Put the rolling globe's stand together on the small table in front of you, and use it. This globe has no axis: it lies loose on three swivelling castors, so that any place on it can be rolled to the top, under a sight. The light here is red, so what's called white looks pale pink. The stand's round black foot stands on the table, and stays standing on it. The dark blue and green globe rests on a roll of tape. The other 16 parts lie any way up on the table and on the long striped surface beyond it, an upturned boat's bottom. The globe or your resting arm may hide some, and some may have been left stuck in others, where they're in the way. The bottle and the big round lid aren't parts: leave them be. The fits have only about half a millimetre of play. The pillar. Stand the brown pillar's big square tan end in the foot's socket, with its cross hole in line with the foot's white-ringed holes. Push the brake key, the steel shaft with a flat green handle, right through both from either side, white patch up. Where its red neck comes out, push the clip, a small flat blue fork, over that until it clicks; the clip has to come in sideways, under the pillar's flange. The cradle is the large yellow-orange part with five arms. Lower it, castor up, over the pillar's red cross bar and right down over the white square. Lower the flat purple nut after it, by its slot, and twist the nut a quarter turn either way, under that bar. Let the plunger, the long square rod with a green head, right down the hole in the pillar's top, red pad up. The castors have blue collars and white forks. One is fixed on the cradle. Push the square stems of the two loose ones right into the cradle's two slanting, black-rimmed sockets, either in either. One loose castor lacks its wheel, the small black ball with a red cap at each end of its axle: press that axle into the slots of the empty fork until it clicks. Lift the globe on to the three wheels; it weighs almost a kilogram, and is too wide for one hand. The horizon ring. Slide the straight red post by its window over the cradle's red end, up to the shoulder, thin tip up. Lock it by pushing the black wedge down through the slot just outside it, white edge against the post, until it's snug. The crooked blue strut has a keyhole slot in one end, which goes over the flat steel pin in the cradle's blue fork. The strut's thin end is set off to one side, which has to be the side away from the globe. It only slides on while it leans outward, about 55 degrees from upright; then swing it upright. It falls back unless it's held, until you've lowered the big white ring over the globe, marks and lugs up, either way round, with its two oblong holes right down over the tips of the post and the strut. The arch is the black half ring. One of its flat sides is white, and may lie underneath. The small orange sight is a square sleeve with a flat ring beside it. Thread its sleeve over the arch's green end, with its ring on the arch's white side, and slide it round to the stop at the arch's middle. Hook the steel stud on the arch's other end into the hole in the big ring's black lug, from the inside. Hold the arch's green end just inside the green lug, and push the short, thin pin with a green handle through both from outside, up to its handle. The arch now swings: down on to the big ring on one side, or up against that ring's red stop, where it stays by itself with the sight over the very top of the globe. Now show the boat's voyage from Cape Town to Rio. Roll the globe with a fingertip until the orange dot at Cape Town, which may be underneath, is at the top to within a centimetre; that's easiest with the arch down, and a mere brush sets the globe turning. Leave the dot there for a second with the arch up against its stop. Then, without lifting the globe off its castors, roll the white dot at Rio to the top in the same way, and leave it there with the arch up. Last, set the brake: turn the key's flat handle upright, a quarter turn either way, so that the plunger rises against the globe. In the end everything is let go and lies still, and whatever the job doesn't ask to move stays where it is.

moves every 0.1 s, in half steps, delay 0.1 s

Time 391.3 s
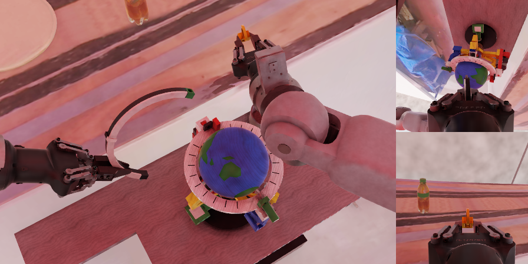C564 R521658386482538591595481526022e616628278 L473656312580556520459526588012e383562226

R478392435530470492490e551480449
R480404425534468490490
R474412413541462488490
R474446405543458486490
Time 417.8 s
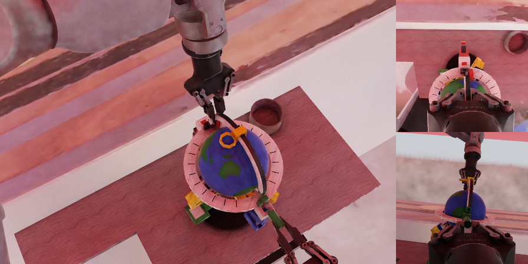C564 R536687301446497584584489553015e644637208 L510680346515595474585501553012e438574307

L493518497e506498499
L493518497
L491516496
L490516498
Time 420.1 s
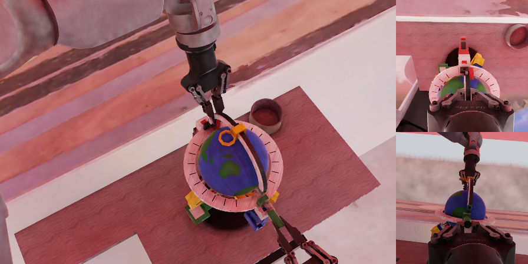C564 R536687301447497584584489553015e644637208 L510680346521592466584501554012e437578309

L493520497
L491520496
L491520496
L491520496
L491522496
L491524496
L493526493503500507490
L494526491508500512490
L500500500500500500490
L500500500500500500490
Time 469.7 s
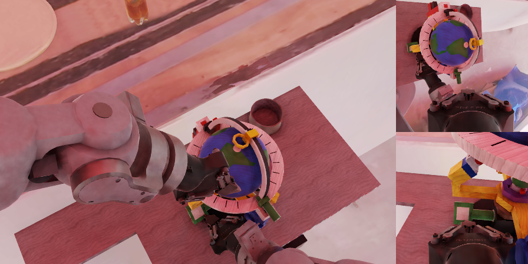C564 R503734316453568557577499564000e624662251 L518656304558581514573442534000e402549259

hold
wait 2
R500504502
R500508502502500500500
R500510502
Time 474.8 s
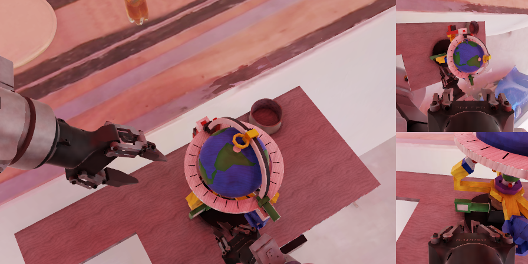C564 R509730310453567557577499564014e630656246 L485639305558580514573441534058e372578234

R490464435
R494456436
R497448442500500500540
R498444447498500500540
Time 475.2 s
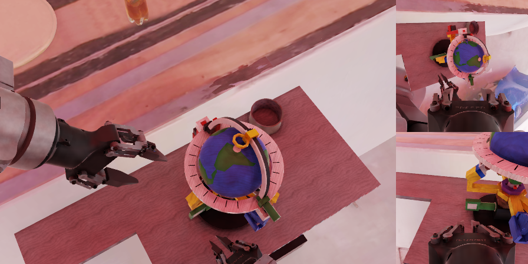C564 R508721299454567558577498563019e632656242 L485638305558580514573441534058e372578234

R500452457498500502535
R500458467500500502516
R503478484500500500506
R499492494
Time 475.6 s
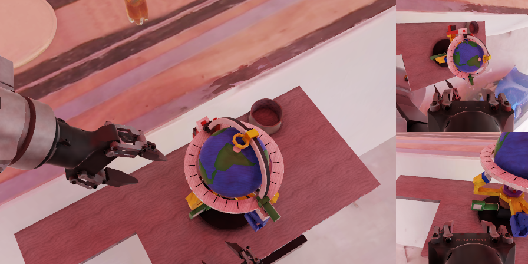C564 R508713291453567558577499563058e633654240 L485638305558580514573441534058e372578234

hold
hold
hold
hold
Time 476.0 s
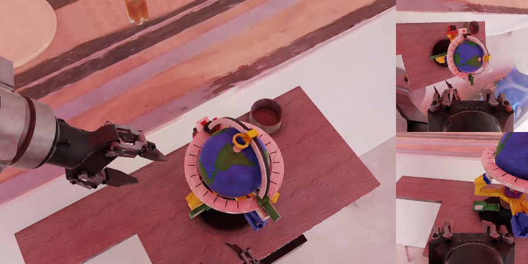C564 R508712291453567558577500563059e634654240 L485638305558580514573441534058e372578234

hold
hold
hold
hold
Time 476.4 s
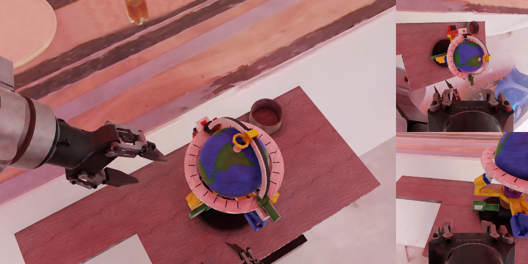C564 R508712291453567558577499563059e634654240 L485638305558580514573441534058e372578234

hold
hold
hold
hold
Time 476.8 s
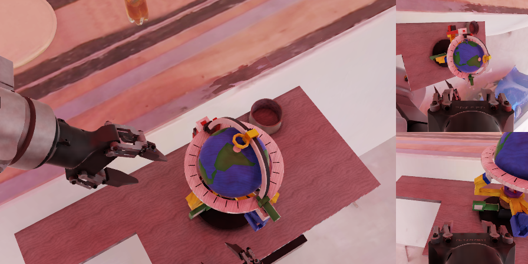C564 R508712291453567558577499563059e634654240 L485638305558580514573441534058e372578234

done
